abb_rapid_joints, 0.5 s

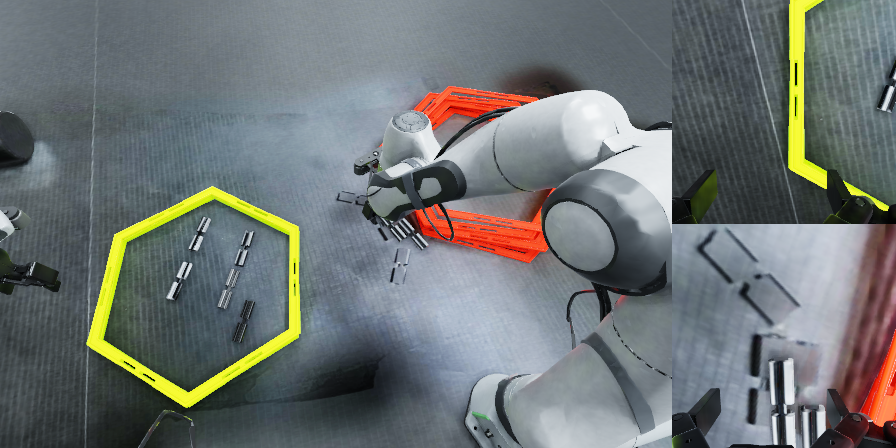R joints -6 20 11 -130 -5 149 -4, 531 -254 44, -1 2 -100, 21 -98 -2, 88. L joints 31 11 -10 -115 3 126 37, 545 532 206, 0 0 -100, -30 -95 0, 88. Camera 122 43 925, 43 -16 -89, -35 -94 0
T_ROB_R: MoveAbsJ [-5.8,20.5,10.7,-130.1,-5.1,149.3,-4.5], vmax, fine, tool0;
T_ROB_R: g_MoveTo 88.2;
T_ROB_L: MoveAbsJ [31.5,11.1,-9.9,-115.0,2.9,125.8,37.0], vmax, fine, tool0;
T_ROB_L: g_MoveTo 88.2;

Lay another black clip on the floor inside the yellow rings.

T_ROB_R: MoveAbsJ [-5.1,23.5,9.0,-129.8,-7.2,152.4,-4.5], vmax, fine, tool0;
T_ROB_R: g_MoveTo 87.7;
T_ROB_L: g_MoveTo 88.3;
